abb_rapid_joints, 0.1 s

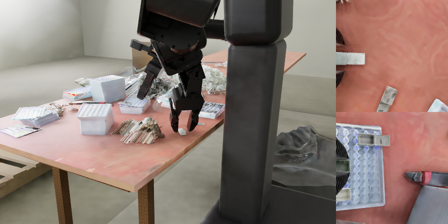R joints -19 -18 39 -96 -64 61 -43, 419 -38 55, 41 19 -89, 33 -94 -5, 17. L joints 8 56 -53 -131 41 51 24, 155 122 23, 26 -30 -92, -76 -65 0, 34. Camera -284 979 391, 47 -82 -31, -87 -50 0
T_ROB_R: MoveAbsJ [-19.2,-18.2,39.2,-95.7,-64.3,61.0,-42.6], vmax, fine, tool0;
T_ROB_R: g_MoveTo 17.0;
T_ROB_L: MoveAbsJ [8.3,55.6,-52.6,-131.0,40.7,51.2,24.3], vmax, fine, tool0;
T_ROB_L: g_MoveTo 33.7;

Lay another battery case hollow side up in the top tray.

T_ROB_R: MoveAbsJ [-19.4,-18.1,39.8,-94.8,-63.4,60.2,-41.6], vmax, fine, tool0;
T_ROB_R: g_MoveTo 13.1;
T_ROB_L: MoveAbsJ [8.0,55.1,-53.1,-129.8,39.8,50.5,23.5], vmax, fine, tool0;
T_ROB_L: g_MoveTo 32.1;
